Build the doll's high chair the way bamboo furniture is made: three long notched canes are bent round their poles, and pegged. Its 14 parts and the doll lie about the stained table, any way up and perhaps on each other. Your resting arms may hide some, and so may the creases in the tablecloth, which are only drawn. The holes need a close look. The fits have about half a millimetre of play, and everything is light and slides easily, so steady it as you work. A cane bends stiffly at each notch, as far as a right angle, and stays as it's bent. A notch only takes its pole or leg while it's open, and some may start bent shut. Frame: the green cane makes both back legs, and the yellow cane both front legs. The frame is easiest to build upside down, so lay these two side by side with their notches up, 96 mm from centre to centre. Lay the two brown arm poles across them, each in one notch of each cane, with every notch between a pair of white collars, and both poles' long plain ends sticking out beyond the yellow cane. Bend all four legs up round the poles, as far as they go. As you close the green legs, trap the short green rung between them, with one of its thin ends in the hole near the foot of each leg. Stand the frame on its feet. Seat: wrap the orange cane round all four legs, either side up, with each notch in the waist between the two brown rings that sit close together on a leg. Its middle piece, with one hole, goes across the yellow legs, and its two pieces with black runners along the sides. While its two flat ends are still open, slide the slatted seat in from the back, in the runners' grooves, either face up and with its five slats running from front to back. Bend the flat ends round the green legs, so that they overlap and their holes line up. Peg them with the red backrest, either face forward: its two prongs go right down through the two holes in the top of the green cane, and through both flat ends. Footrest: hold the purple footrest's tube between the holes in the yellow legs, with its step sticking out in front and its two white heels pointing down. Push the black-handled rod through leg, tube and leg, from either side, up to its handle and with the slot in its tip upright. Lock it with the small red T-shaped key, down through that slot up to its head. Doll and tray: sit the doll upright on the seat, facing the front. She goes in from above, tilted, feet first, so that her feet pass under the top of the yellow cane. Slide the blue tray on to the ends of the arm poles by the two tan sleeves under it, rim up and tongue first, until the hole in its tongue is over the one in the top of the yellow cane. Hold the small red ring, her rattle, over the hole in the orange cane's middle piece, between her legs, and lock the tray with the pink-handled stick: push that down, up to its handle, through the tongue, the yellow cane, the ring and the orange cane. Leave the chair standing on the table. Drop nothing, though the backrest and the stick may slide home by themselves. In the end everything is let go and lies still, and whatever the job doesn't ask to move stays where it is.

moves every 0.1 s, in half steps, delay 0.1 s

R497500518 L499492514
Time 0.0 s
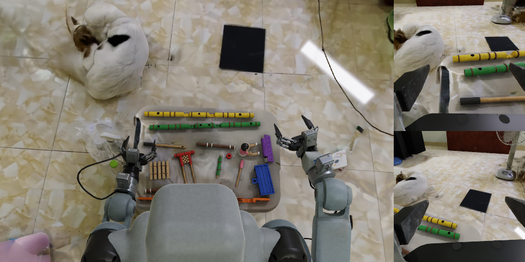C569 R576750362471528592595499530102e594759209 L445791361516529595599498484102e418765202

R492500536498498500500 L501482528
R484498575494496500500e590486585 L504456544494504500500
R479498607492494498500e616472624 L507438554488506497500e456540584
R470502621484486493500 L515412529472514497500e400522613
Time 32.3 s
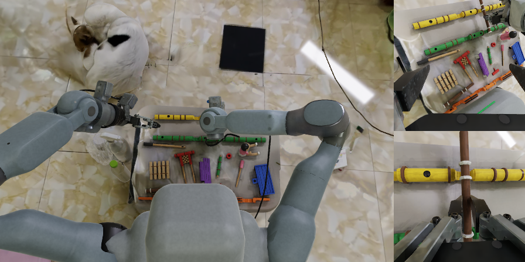C569 R525808381515593533599485497011e589693333 L458750356550585518584458466102e379643274

hold
R496502498
R496502498
R496502498
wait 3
R498508498
R498514498
R500516498
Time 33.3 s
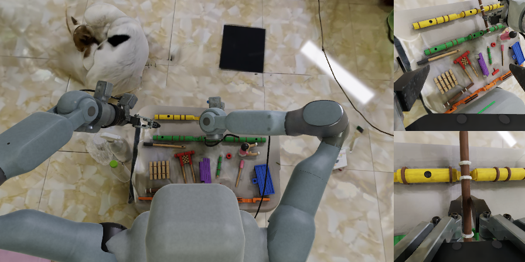C569 R524810380515593533599486497011e588695333 L458750356550585518584458466102e379643274

R502516500e502528500
R502516500e504530498
R502518498
R504510502
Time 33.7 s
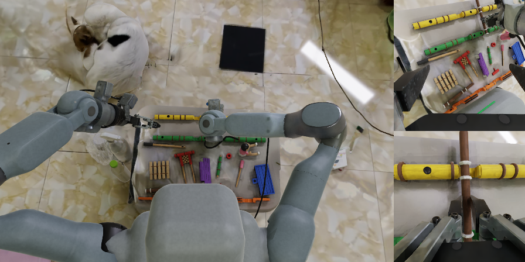C569 R524813380515593533599485497011e589699333 L458750356550585518584458466102e379643274

R502504502
hold
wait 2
R502506502
R502510502500500498490
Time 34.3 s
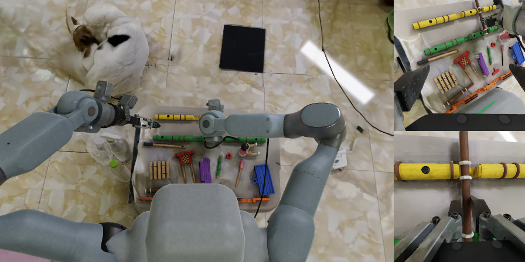C569 R524814380515593533599485497011e588699333 L458750356550585518584458466102e379643274

R502508500
hold
hold
hold
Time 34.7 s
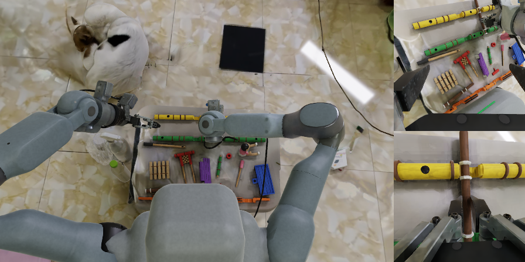C569 R524814380515593533599485497011e588700334 L458750356550585518584458466102e379643274

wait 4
R502502498500500500514
R502502498500500500505
hold
hold
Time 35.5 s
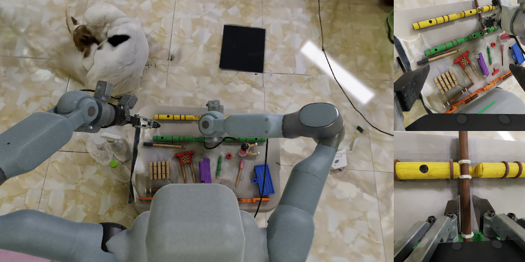C569 R524815380515593533599485497017e588700334 L458750356550585518584458466102e379643274

hold
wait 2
R498492498
R498484496
R494468494
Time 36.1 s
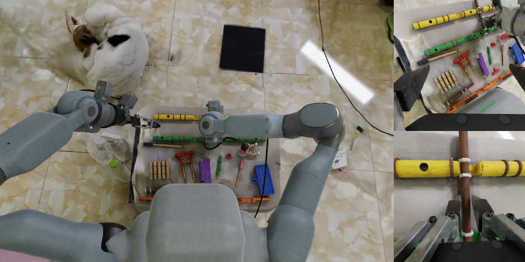C569 R524814379515593533599485497016e588699333 L458750356550585518584458466102e379643274

R493456490
R490462492
R494472494e506500496
R498486498e506506498
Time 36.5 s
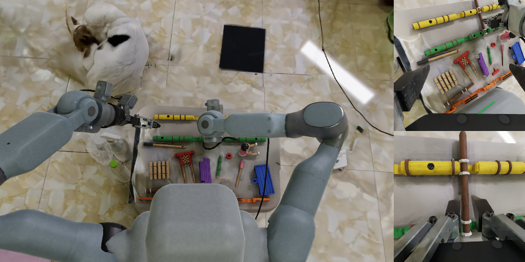C569 R523807377516593533599485497016e589697333 L458750356550585518584458466102e379643274

R498498498
hold
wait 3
L501514490502508498500
L501530480506514498500
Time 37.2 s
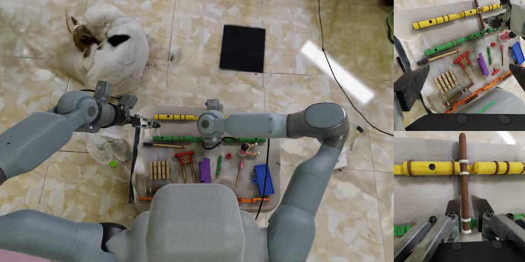C569 R523807377515593533599485497016e590697332 L458751356550584518583458463102e378645275

L504564454510526497500e480524501
L505588432514538495500e478532505
L504606414512542495472
L506608414512542493472
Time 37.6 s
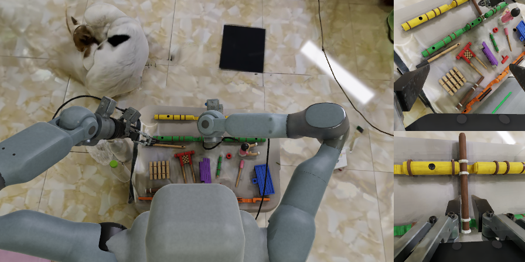C569 R523807377515593533599485497016e590697332 L458767346556581515569463438094e373653276

L508608412512542493460
L506608414514542493471
L506606414514544493460e471578521
L504608414512542495469e475580525
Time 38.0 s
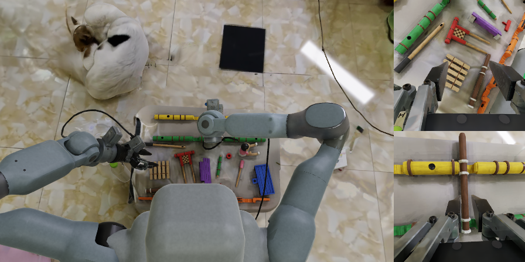C569 R523807377515593533599485497016e590697332 L459789329563578505542471414045e367666280

L504602424514540493478
L504600426514540495491
L499576444508528496500
L500548462504518498500e499534520
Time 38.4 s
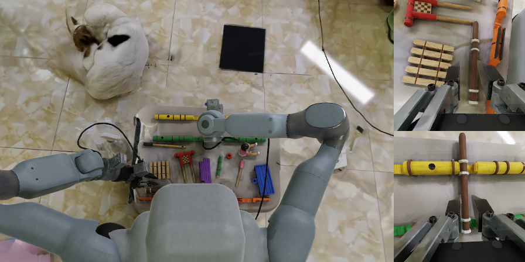C569 R523807377515593533599485497016e590697332 L460808315566575495516480403023e365678286

L499524488504508500500e496522504
L502506498
hold
hold
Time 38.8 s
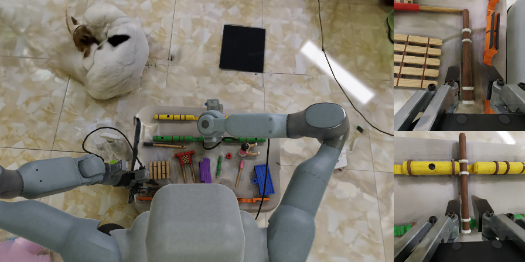C569 R523807377515593533599485497016e590697332 L460811313565575494512481403023e365681289

hold
L508510500504500500495
L514516501506500500495
L516516493
L514514495502502500500
L508508496
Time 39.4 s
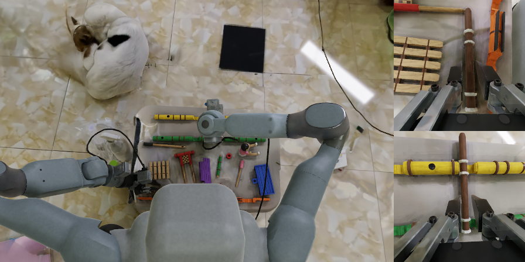C569 R523807377515593533599485497016e590697332 L462814314565576496512485402019e366683291

L506506496
L508508496
L510512497
L510512499
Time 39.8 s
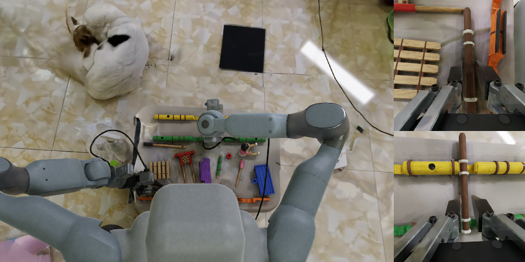C569 R523807377515593533599485497016e590697332 L464815313565576496512485402019e366684294

L506508500
L502504500500500500481
L500502500500498500481
L500500500500500500489
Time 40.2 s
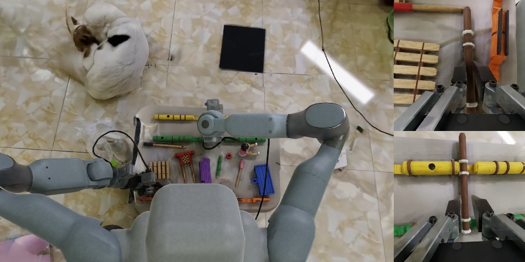C569 R523807377515593533599485497016e590697332 L464816314565576497512485402011e367685295

L500500498500500500489
L500500498500500500489
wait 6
R512486501496494502500 L500490500
R522474501494488506500 L500482500
R550444507489478513500 L506466508500496498490
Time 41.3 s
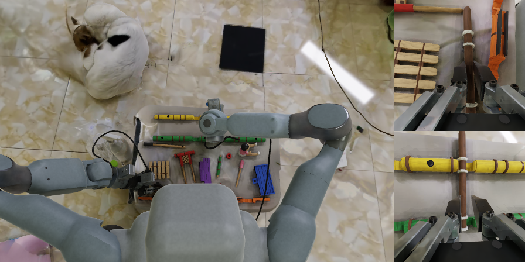C569 R525805377512594531599486502016e596695328 L464815313565576497512485402011e366684293

R568422503485468517500 L509454514500492498490
R584408510487468519500e611464395 L531464558500470500490
R576408506485468521500e561392409 L553480595498448500490
R558432509489478515500 L565484601498448498490e512536539
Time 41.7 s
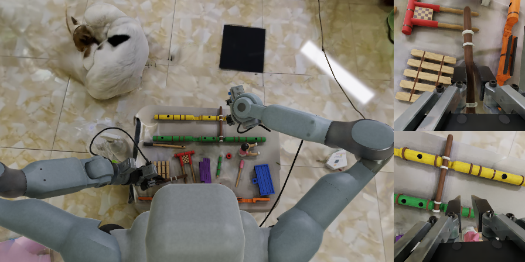C569 R537790374490598517596505529016e611683314 L469808326564576512535485408011e366684293

R559446519498488504500 L567484598498450498490e519540551
R542476508 L569482602500450496490
R524492507e464442498 L571482598500450496490
R504498502e462452506 L569486600498448498490
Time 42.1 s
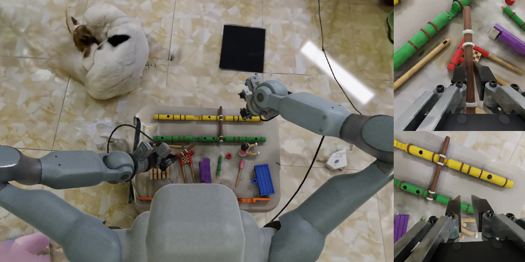C569 R544784376486598515594508534016e608662308 L482805348555576536569483430011e373691305

R506494504 L569488602498448498490
R504496504 L565494605500444498490e578566584
R500498504e468468504 L563502603500440498490e588582579
R500498504e460458506 L556518587498440496490
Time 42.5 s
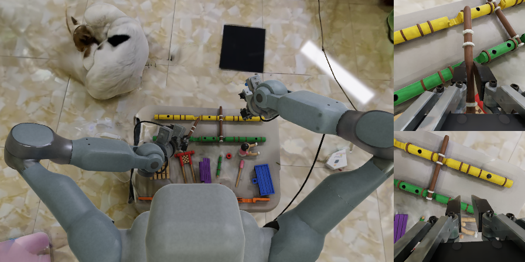C569 R544784376486598515594508534016e603657309 L493805369534576555592483466011e389701323

R508494504 L546526578498444496490
R506496504 L523530551498458498490
R500496504e468472504 L514522533500474498490
R498498504e468472504 L503514514500488498490
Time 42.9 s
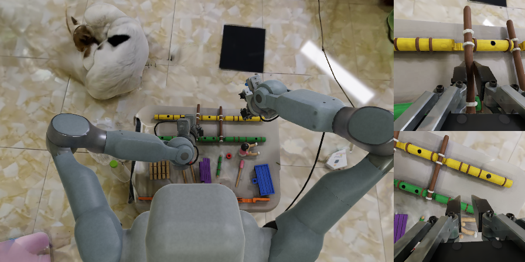C569 R544784376486598515594508534016e598652309 L499809380517576563598481495011e404711332

R506496506 L504504504e502516498
R504496504
R500496504
R500496504
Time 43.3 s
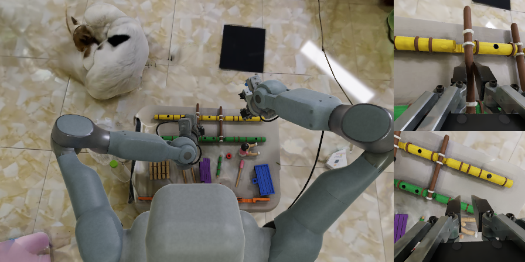C569 R545784376487598515594507534016e595650310 L500810381517576563598481497011e405714333

R500496504
R500496504
R500496504
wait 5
L500508500
L500516500500498502490
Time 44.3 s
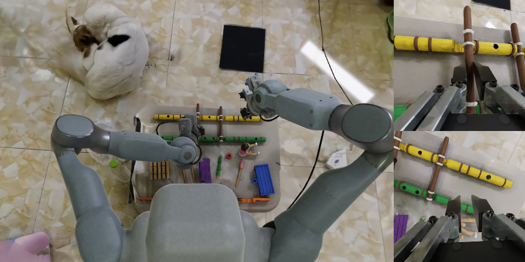C569 R545783377487598516594507534016e595650310 L500810381517576563598481497011e405714333

L500518498
L502516496
L500516498
L502516498
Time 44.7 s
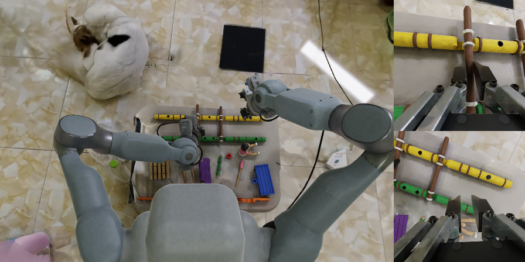C569 R545783377487598516594507534016e595650310 L500813381516576563598481498011e406716333

L500512498
L500506498
hold
hold
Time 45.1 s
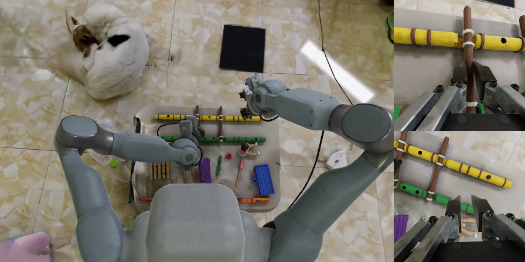C569 R545783377487598516594507534016e595650310 L500815380516576563598481498011e407717333

hold
L502506500
L502510500
L500508498
L498504498
hold
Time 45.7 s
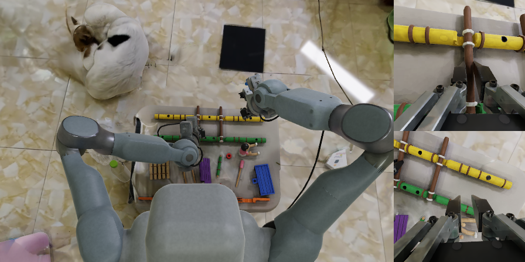C569 R545783377487598516594507534016e595650310 L500816381516576563598481498011e407717333

hold
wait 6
L500502498500500500514
L500502498500500500505
hold
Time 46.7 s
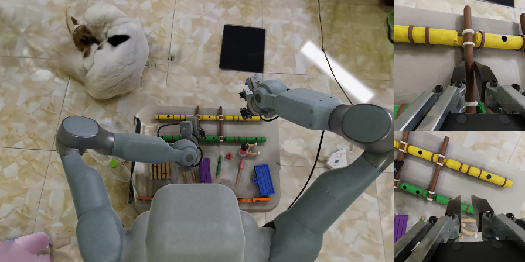C569 R545783377487598516594507534016e595650310 L500816380516576563598482497018e407717333

hold
L502496502
L502498502
hold
L500492498
L498486494
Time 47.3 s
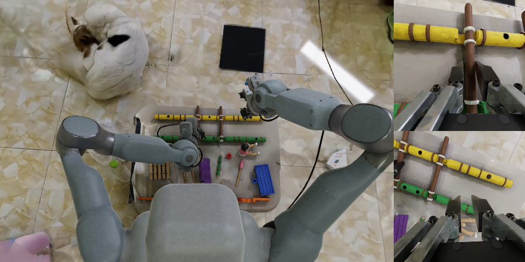C569 R545783377487598516594507534016e595650310 L499816380516576563598482498016e407717333

L497472484
L497462478
L501466480
L503474488
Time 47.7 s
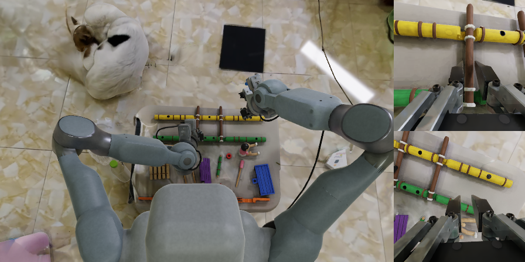C569 R545783377487598516594507534016e595650310 L498811375516576563598482498016e405715332

L500484496
L502490502
L502494504
L502494504
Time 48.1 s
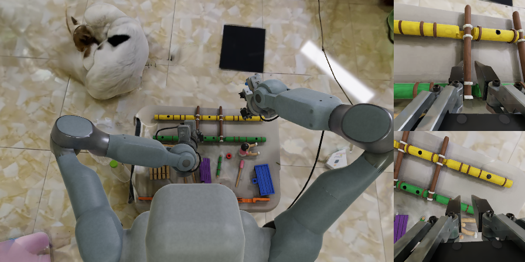C569 R545783377487598516594507534016e595650310 L498810374516576563598481498016e404714332

L502494504
L502496502
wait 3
L502500502496500504500
L502498504492502508500
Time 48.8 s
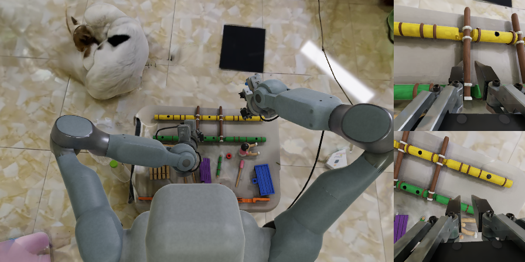C569 R545783377487598516594507534016e595650310 L498810374515577562598482498016e406713333

L503494512481504517500
L501496518471504525500
L509486528471504525506
L504488530471504527506
